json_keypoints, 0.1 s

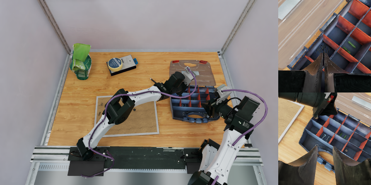R 208 -291 225, 79 47 -40, 51 -86 1, 30. L 375 -238 94, 50 -72 -48, -82 -58 1, 2. Camera -155 14 969, 49 2 -87, 1 -100 -2
{"right": {"points": [113.5, -347.0, 272.9, 195.5, -269.5, 225.0, 220.9, -312.1, 225.4]}, "left": {"points": [314.5, -151.4, 151.9, 365.7, -243.8, 93.9, 383.4, -231.3, 93.8]}}

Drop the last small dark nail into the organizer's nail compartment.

{"right": {"points": [113.5, -347.0, 273.1, 195.4, -269.5, 224.9, 220.9, -312.4, 225.3]}, "left": {"points": [318.5, -157.1, 161.1, 373.2, -252.1, 111.5, 389.6, -240.6, 111.5]}}
